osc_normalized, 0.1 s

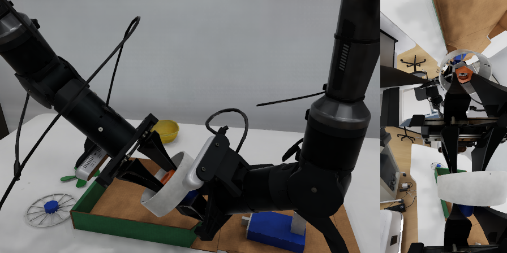R 224 10 101, 35 78 -52, 93 -24 26, 34. L 222 53 141, 3 -73 -68, 93 -22 28, 35. Camera -167 -73 435, 88 18 -45, 20 -98 0

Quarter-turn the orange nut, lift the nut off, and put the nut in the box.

[0.000, 0.000, 0.000, 0.000, 0.000, 0.000, 1.00, 0.000, 0.051, 0.038, 0.005, -0.001, 0.000, 1.00]
